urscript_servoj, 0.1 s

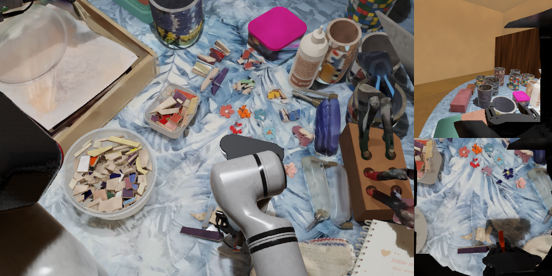R joints 37 101 -124 -92 -134 -92 208, 279 -164 29, 3 1 -100, 43 -90 0, 12. L joints 10 -122 56 105 103 61 -119, 426 311 241, 92 -29 -27, -30 -95 1, 62. Camera 70 -263 959, 31 27 -91, 65 -76 0
servoj([0.6374, 1.7711, -2.1615, -1.6132, -2.3450, -1.5990, 3.6378]) # right
rq_move(205) # right
servoj([0.1665, -2.1213, 0.9779, 1.8270, 1.8038, 1.0711, -2.0852]) # left
rq_move(0) # left

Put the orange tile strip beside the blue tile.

servoj([0.6047, 1.7724, -2.1594, -1.5656, -2.3649, -1.5542, 3.6383]) # right
rq_move(223) # right
